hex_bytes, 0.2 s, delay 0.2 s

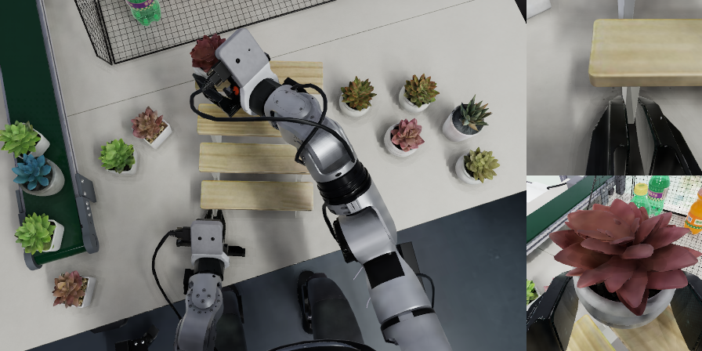R -72 605 309, -69 37 63, 68 2 73, 58. L -86 815 125, 3 43 90, 100 1 -3, 8. Camera 825, 0 97 23, 100 0 0

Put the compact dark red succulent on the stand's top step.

7D6804846800800800CAE800800800800800800FFF
